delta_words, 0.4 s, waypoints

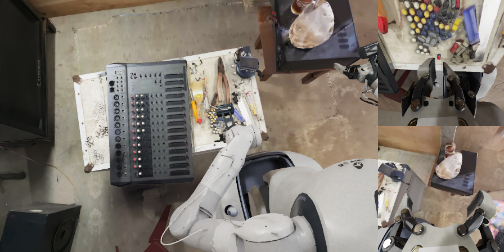R 564 1038 372, -27 57 78, 94 -2 34, 126. L 161 1234 126, -7 98 17, 97 3 22, 15. Camera 1275, 0 99 13, 100 0 0

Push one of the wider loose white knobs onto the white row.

L right 63 up 20 away 30 tipaway 5 cw 1 close 1
